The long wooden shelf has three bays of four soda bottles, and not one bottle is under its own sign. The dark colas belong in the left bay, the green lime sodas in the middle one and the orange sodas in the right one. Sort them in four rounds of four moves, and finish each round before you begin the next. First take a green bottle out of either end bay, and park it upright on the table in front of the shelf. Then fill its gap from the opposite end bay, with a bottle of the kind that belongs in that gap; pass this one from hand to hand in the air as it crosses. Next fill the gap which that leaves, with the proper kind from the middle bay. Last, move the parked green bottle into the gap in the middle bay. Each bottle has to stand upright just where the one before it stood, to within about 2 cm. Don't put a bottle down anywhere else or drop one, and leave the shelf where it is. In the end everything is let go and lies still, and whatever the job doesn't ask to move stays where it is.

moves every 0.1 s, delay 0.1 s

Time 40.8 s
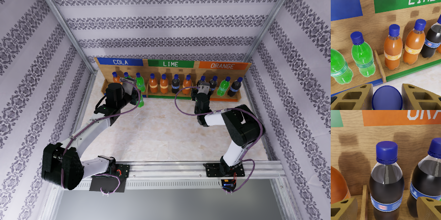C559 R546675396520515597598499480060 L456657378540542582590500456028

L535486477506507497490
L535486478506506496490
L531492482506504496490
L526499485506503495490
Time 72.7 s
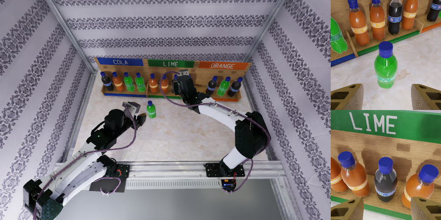C559 R508658393485544589599499517047 L459663347549542576584499446048

R461498501500500500500 L496504496
R461499501500500499500 L496503496
R461501501500500499500 L497502497
R461501501 L498501498
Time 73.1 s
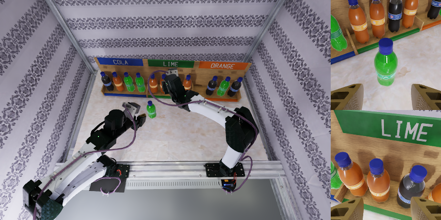C559 R493656394483543589598500519047 L459664347549544575584499446048

R461502501499500499500
R462502503
R476504502
R482508507 L500498501
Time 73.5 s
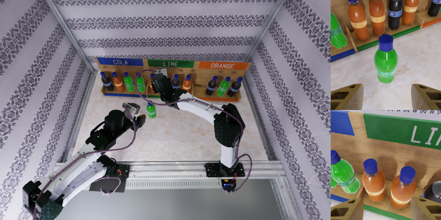C559 R480656395481543588598500521047 L458664346548545575584499446048

R487511510499502498500 L500498501
R485510513 L500498500
R488510509 L500498500
R492510509 L500498500
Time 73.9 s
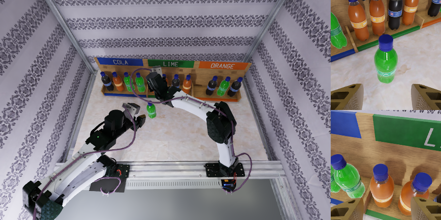C559 R476658399482543588598500520047 L458664346548545575584499446048

R495508508
R496508509
R497508509
R497509509
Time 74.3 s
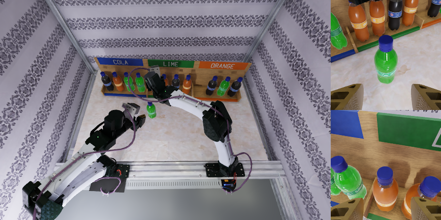C559 R474659401482543588598500520047 L458664346549545575584499446048

R497509509
R498509510
R500508508
R502507507
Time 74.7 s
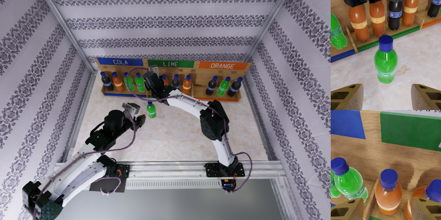C559 R472660403481543589598500520047 L458664346549545575584499446048

R503506505
R503505505
R502505504
R502505504
R502505504
